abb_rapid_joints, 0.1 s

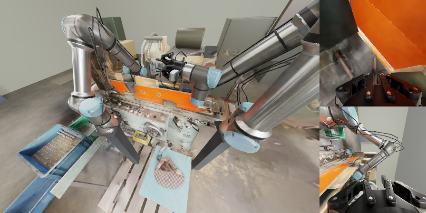R joints 142 -89 143 -234 -87 90, 200 55 687, 58 81 0, 1 0 100, 45. L joints 66 -58 109 -129 -102 -59, 504 291 266, -26 -11 -96, -57 82 6, 11. Camera -337 0 881, 70 8 -71, 7 -100 -4
T_ROB_R: MoveAbsJ [141.9,-88.6,142.5,-233.6,-87.3,90.2], vmax, fine, tool0;
T_ROB_R: g_MoveTo 44.6;
T_ROB_L: MoveAbsJ [65.7,-58.4,109.1,-129.2,-101.9,-58.5], vmax, fine, tool0;
T_ROB_L: g_MoveTo 11.2;

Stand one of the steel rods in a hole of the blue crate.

T_ROB_R: g_MoveTo 44.3;
T_ROB_L: MoveAbsJ [65.5,-60.1,109.4,-128.1,-101.9,-58.8], vmax, fine, tool0;
T_ROB_L: g_MoveTo 0.0;
